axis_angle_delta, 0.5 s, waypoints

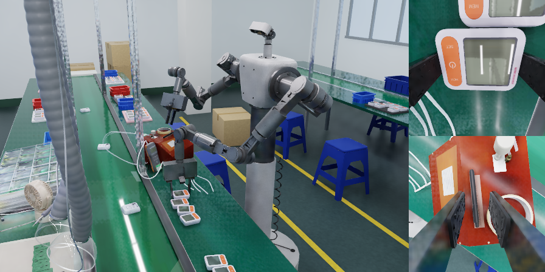R 397 -452 241, 34 24 -91, 57 -82 0, 26. L 484 62 32, -1 0 -100, 100 -5 -1, 81. Camera 952 1674 949, -33 -88 -34, -94 35 0

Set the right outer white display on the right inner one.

right position: 0.0 0.0 0.0; gripper: 2.6
left position: 0.3 -0.1 2.9; rotation: -0.22 -0.93 0.30 0.5; gripper: 4.1
